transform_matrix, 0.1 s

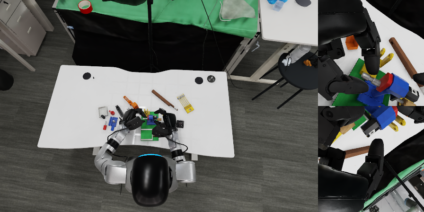R 306 -17 96, 36 71 -60, 87 -3 49, 40, tips 3 61 134, 0 110 130, -42 45 65. L 303 58 79, -4 -68 -73, -98 15 -9, 17, tips 15 -73 125, 14 -96 130, -36 -43 61. Camera -3 -33 1091, 36 0 -93, -2 -100 0
right matrix: -0.332 0.872 0.360 0.306 0.701 -0.027 0.713 -0.017 0.631 0.489 -0.602 0.096; gripper: 0.040; thumb: 0.003 0.061 0.134; index: 0.000 0.110 0.130; middle: -0.042 0.045 0.065
left matrix: -0.174 -0.984 -0.039 0.303 -0.714 0.153 -0.683 0.058 0.678 -0.091 -0.729 0.079; gripper: 0.017; thumb: 0.015 -0.073 0.125; index: 0.014 -0.096 0.130; middle: -0.036 -0.043 0.061

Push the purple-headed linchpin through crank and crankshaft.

right matrix: -0.332 0.872 0.359 0.302 0.701 -0.027 0.713 -0.022 0.631 0.488 -0.602 0.100; gripper: 0.047; index: 0.001 0.109 0.130
left matrix: -0.176 -0.984 -0.041 0.304 -0.713 0.156 -0.683 0.065 0.679 -0.091 -0.729 0.075; gripper: 0.023; index: 0.014 -0.095 0.130
